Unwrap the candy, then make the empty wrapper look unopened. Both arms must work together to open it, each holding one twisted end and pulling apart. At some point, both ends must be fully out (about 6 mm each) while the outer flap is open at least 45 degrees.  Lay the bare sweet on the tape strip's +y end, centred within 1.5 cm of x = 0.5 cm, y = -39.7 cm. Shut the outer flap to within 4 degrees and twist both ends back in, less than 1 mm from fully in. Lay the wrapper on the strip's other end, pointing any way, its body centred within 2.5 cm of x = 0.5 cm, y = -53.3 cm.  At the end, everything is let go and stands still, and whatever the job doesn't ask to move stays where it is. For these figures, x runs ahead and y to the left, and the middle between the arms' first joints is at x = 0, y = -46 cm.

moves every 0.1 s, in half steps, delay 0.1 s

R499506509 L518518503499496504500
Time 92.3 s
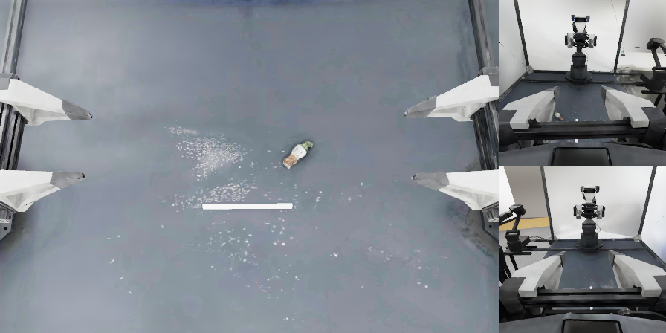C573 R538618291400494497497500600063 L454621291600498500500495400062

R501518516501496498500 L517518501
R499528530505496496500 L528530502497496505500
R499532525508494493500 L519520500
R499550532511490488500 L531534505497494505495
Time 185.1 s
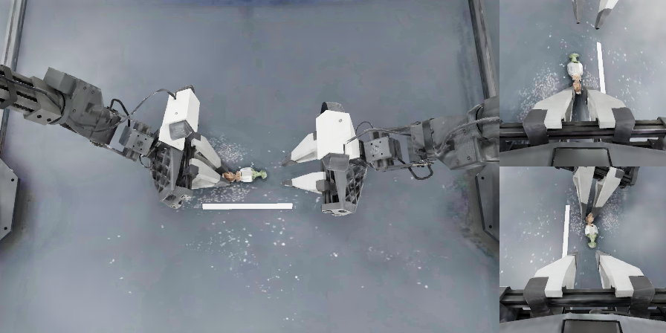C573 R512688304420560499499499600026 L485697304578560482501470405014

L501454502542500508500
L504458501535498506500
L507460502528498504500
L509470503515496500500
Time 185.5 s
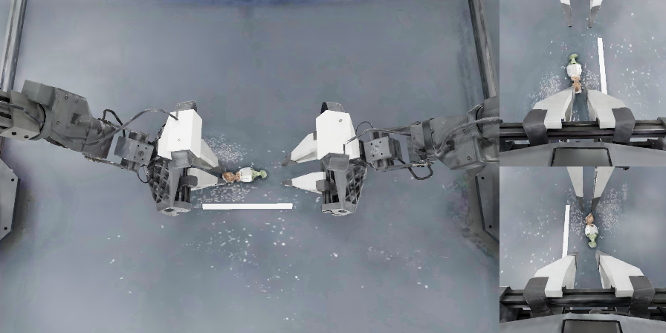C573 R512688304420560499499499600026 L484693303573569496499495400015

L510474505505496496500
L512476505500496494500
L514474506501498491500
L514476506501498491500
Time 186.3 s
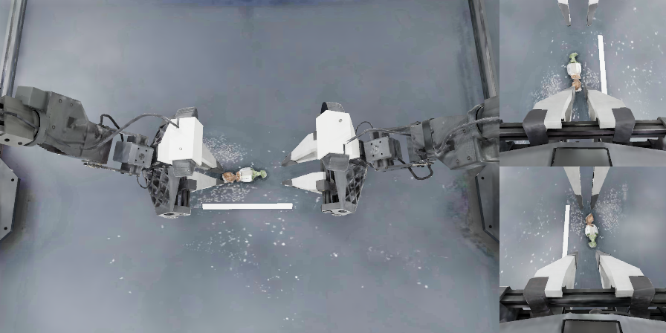C573 R512688304420560499499499600026 L483693303571571499500499400015

L514476506500498492500
L514476506500498492500
L514478506500498494500
L514478506500498492500
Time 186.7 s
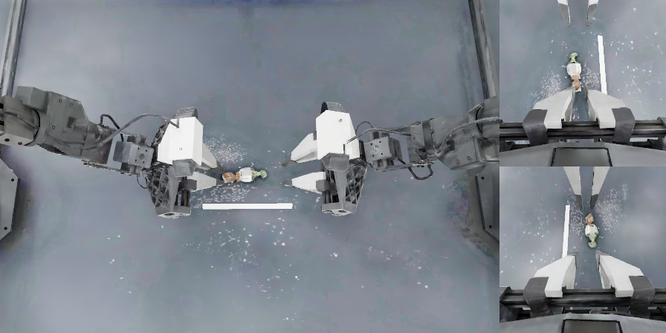C573 R512688304420560499499499600026 L484692303571570499500499400015

L515476508501498491500
L530476510501496491500
L545478511500494494500
L540478509500496494500
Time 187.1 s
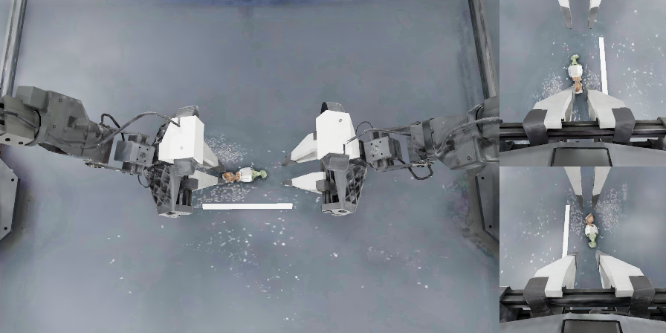C573 R512688304420560499499499600026 L485692304572570500501500400015

L538486507501496496494
L540486507500494494494
L540488507500494494500
L538486507498494494500
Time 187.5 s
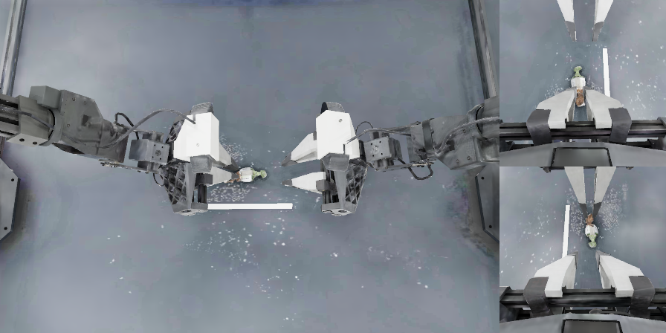C573 R512688304420560499499499600026 L490691305572569502503500400009

L528486508499494496500
L525486507501494496500
L527488506501494496500
L529490506500494494500
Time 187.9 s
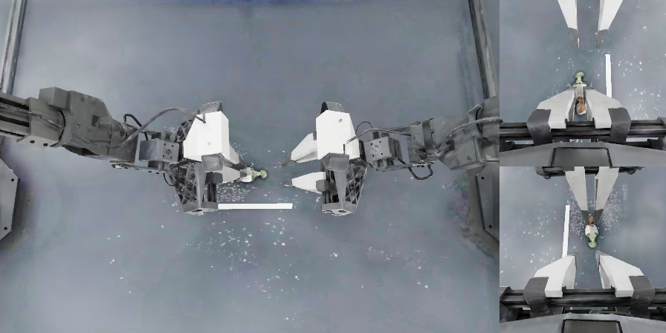C573 R512688304420560499499499600026 L493692305572570504506500400009

L527488506500494494500
L523488506500494494491
L521488506498492494491
L518486505500496494500
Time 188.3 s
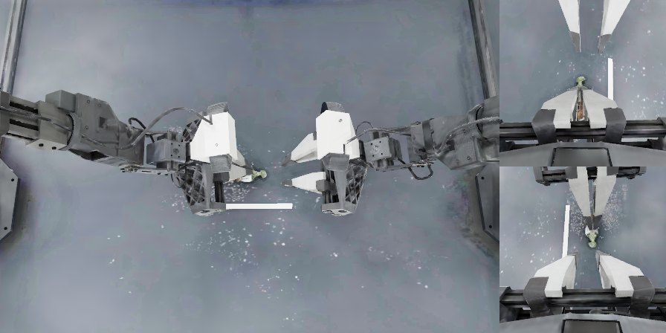C573 R512688304420560499499499600026 L495692306572570507509500400001

L516486504
L514484504
L516484504
L514484504500498494500
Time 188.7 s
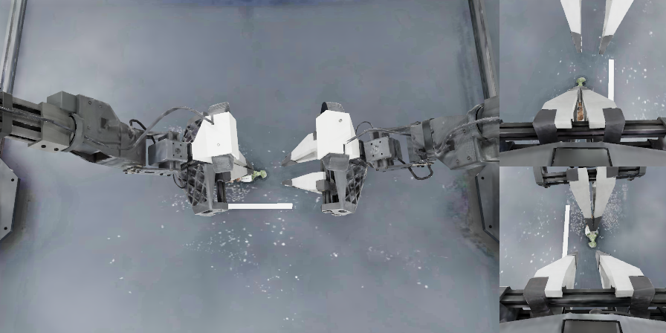C573 R512688304420560499499499600026 L495693306571570507510500401000

L514484504
L514482504
L514482504
L514482504
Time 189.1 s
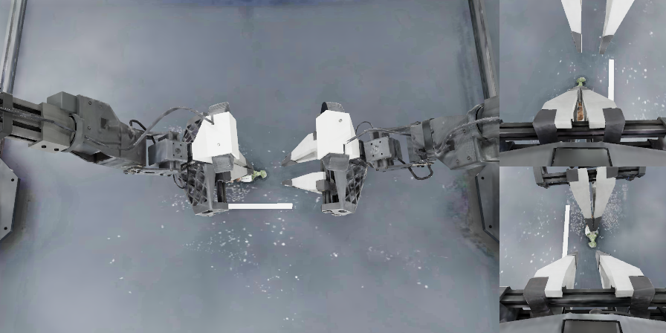C573 R512688304420560499499499600026 L495693306571570507511500401000

L514482504
L514482504
L514482504
L511484503
L507490502
L507488502
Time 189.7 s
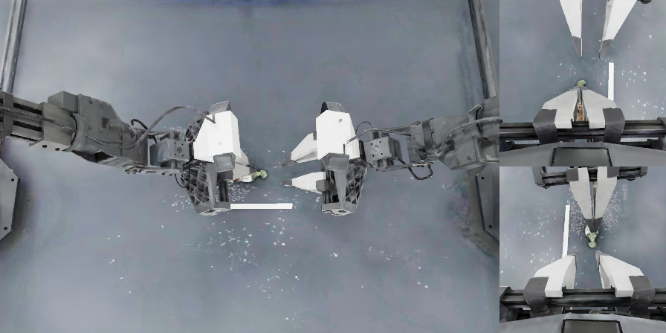C573 R512688304420560499499499600026 L497692306572569508511500401000

L505492503
L505492503
L505492503
L503492503
L503492503
L503492503
L502492501
